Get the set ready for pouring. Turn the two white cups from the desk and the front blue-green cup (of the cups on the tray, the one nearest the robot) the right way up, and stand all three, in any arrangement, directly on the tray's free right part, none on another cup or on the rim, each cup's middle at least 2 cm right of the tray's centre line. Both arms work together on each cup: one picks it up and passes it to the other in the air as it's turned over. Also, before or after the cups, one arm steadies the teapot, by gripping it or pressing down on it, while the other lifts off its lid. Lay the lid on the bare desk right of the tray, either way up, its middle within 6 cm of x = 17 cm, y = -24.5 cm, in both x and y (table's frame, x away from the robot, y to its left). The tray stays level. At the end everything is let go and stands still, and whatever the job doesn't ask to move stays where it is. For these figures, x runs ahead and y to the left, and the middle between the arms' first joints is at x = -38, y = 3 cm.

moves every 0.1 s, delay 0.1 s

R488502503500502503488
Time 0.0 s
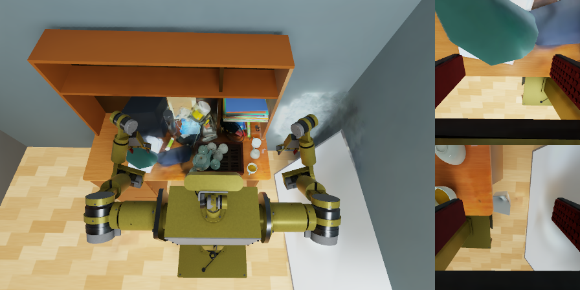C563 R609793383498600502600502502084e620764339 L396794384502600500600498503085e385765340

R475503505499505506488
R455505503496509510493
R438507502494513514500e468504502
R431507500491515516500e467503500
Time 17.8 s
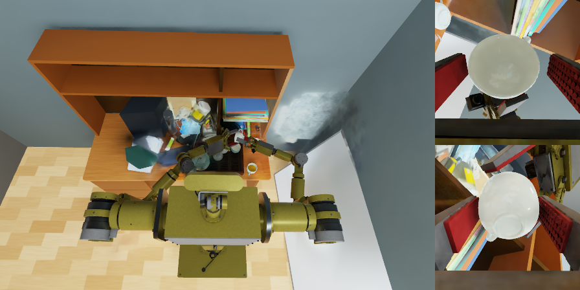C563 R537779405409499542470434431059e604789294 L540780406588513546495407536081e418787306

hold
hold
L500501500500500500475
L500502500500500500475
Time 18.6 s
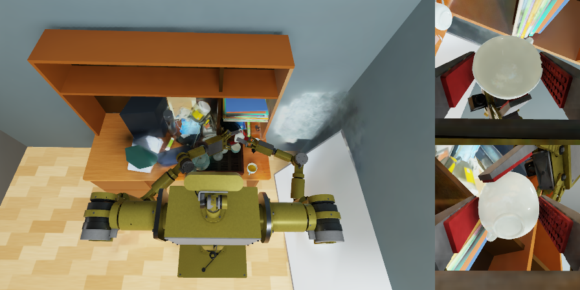C563 R537779405409498542469434431059e604789294 L540780406588513545495407536062e415786308

L499500500500500500504e502500497
hold
hold
hold
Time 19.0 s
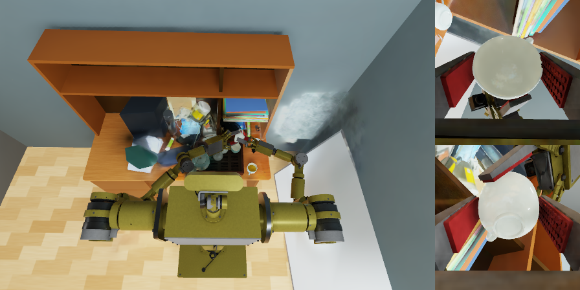C563 R537779405409499542469434431059e604789294 L540780406588513545495407536062e415786308

R500500500500500500519
R500500500500500500519
R510501496500501500515 L501500500
R520501491e518501490 Le492499506
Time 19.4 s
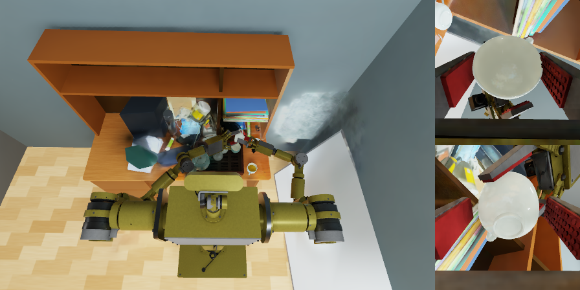C563 R539779404409498542469434431077e606789293 L540780406588513545495407536062e414786309

R529503487498498498500e529499495 Le489499508
R534506484496495496500
R527515496484489486500 L501501497506503504500
R519526508472483475500 L503503494511506509500
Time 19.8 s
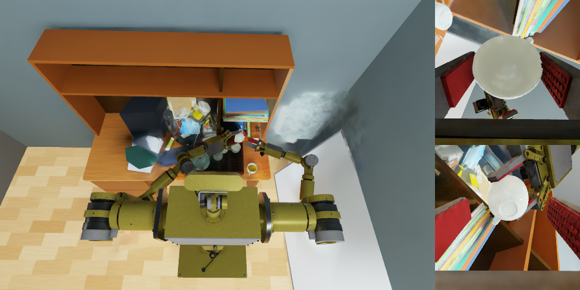C563 R551783399406512533469427439077e619784299 L541780405589513544498405532062e411785313

R520527514473488468500 L503508491519510516500
R523526517475496464500 L503511488526514521500
R522525515480503464500 L499515489529517523500
R522524515485507464500e496466548 L497516489531518524500
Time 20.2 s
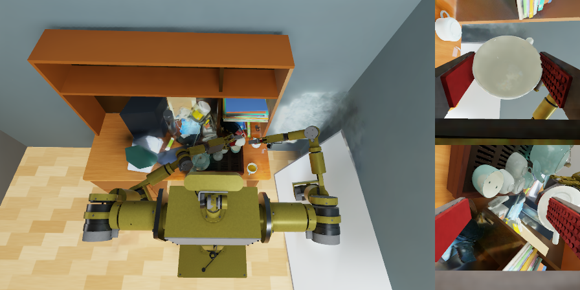C563 R560797404425566509435431467077e634769326 L543785399591525532529404493062e402778327

R518521513491511467500e485477536 L497516489531519523500e483469539
R516516515497515470500 L499515487531521522500e492469534
R516517512500517473500 L500514488530522520500
R516517512503519474500 L499514488530523520500
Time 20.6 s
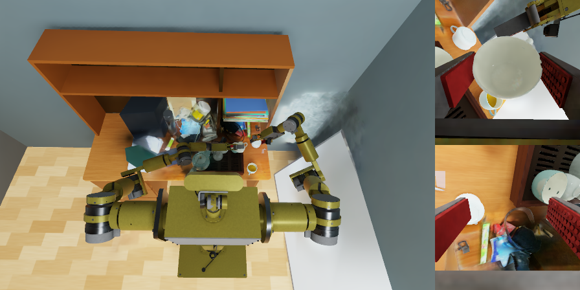C563 R570806410467593514405468493077e629761339 L543791392589542519544435438062e398766342

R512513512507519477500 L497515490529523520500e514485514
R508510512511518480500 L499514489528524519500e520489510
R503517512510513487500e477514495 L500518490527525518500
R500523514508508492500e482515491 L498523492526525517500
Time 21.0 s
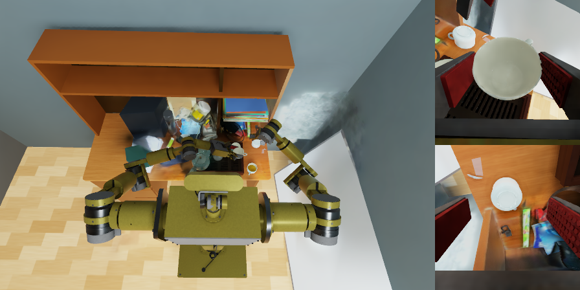C563 R575812416502595531402496517077e621762342 L543799386579561509523484404062e404760348

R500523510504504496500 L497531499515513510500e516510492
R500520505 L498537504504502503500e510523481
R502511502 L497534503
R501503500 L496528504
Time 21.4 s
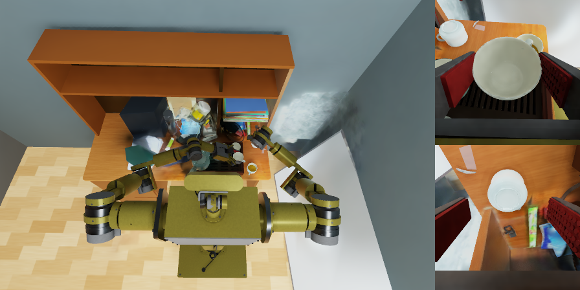C563 R575820419506594534402499521077e618765339 L542813384574567507510499401062e410763345

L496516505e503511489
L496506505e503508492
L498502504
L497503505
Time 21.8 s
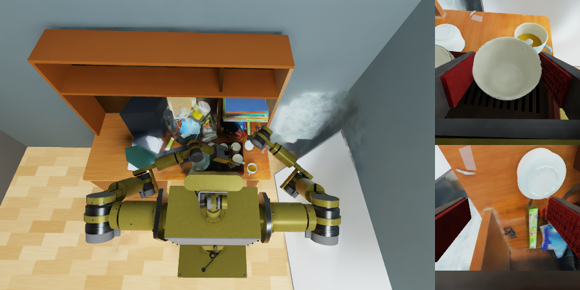C563 R575820419506594534402499521077e618766339 L543815385574567507510499401062e411766342

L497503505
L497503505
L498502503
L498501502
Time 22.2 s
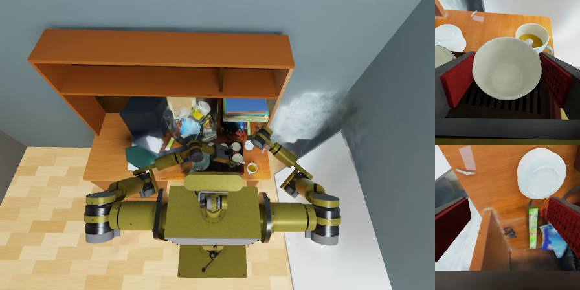C563 R575820419506594534402499521077e618766339 L542816385574567508511500401062e411766342

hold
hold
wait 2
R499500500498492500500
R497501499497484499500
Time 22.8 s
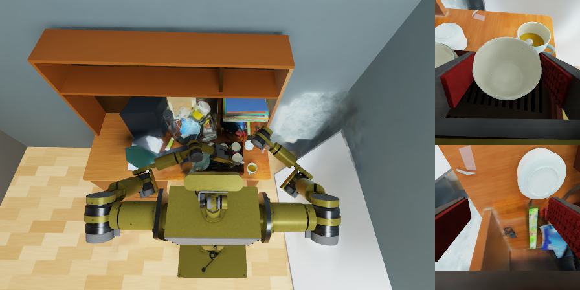C563 R574821419504594533401499515077e620764340 L542816386574567508512500401062e411766342

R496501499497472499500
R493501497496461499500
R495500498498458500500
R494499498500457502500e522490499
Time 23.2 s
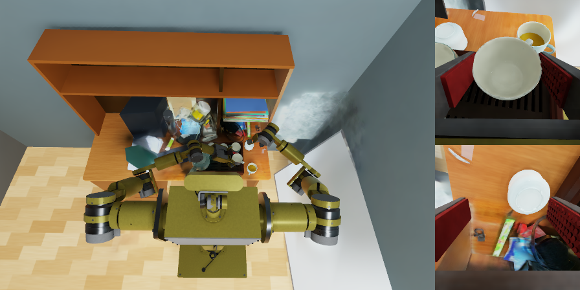C563 R570821418487596526409499459077e628760341 L542816386574567508512500401062e411766342

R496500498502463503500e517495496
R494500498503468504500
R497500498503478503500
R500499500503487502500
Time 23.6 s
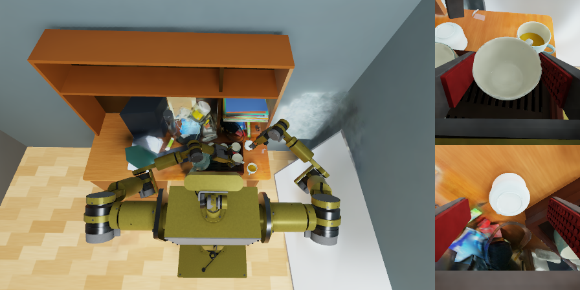C563 R568821417471594520439498421077e636757340 L542816386574567508512500401062e411766342

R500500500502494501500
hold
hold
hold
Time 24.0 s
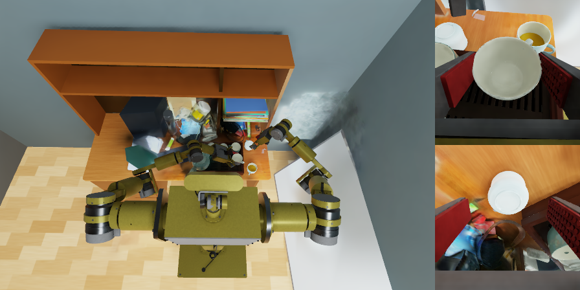C563 R568822417469593520443499418077e637757339 L542816386574567508512500401062e411767341

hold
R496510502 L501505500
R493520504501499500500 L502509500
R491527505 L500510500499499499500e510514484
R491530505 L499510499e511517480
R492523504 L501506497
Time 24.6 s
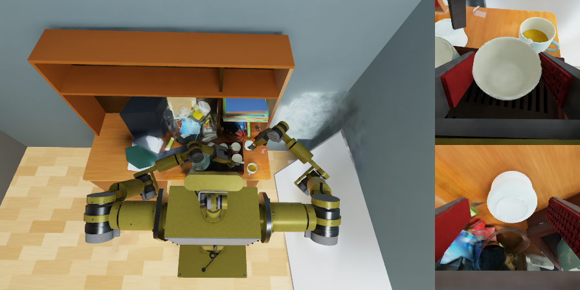C563 R565831420469593521444500417077e635759339 L542820386574567509513499401062e413769338

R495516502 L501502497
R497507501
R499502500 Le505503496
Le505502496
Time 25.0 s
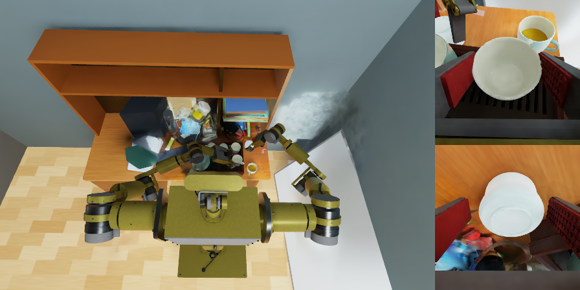C563 R564835420469593521444500417077e632761339 L542820386574566509513499401062e414771336

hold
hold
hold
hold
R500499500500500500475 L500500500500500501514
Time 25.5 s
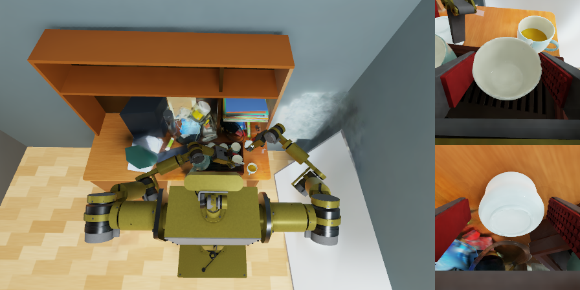C563 R563835420469593521444500417073e632761339 L542820386574567509513499401063e414772335

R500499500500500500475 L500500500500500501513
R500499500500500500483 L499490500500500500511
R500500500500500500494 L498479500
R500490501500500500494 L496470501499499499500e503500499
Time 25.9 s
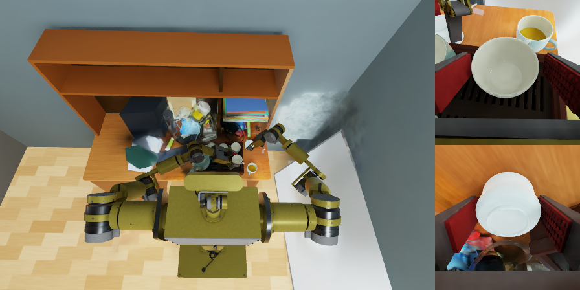C563 R563835420469593521444500417059e632760339 L542816385574567508512499401074e414772335

R500480500499500500494 L495464500498498499500e503500499
R499472501500500500504 L494464500488485491500
R499466501 L491467501479473484500
R495468488496496509500 L487476499475471482500
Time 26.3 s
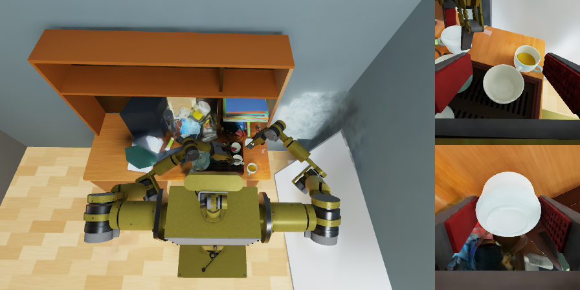C563 R562824420469593520444499417059e634758340 L539800386580559514533478408074e414776328

R490472475491493519500 L486479499474472480500
R488472474492493524500e515508484 L484481498473474478500e493524451
R485471476495493526500e511514480 L483482498473475478500e492519452
R483469476497496529500 L480485499472477478500
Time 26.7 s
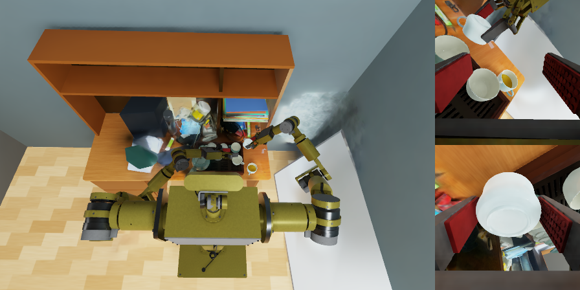C563 R555811408437577505461473412059e639760335 L531791386587541529550432446074e413787306

R482466477498498532500 L480486498471478475500
R481465477499502534500 L479487498471480473500e500508447
R479464478500507537500 L478488498471482472500e495504452
R477467480502513536500 L479490495472486472500
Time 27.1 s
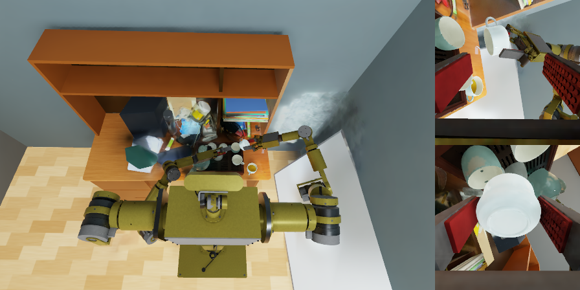C563 R546794399407535507478457412059e637772316 L522784386588520543524403497074e414791284

R476469483503519535500 L481488492472489470500
R482476486501522529500e445540418 L503496501482494481500e499499487
R487481491499523523500e439527423 L527500510492498491500e503501515
R494486495500517515500 L527501509497500497500
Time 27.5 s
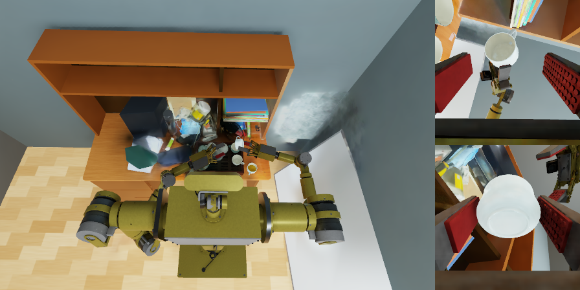C563 R538782395408491539470450418059e622787288 L523780387587505549491404526074e415791275

R500493497498512509500 L519500508
R501496499499506504500 L509499505e496501513
L503500501e490502509
L501501499
